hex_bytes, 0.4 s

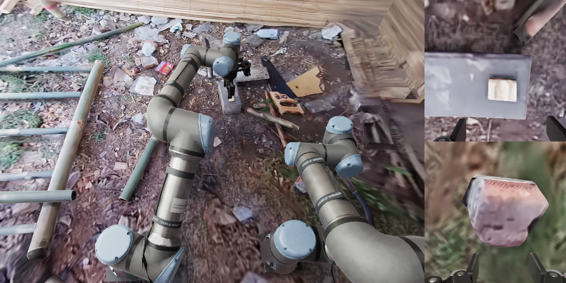R 462 942 468, 14 98 -13, 51 5 86, 58. L 91 933 956, 0 100 0, 19 0 -98, 87. Camera 1070, 1 82 57, 100 -1 0

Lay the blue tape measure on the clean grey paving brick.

80080080080080080057A47988F7357D9885789009
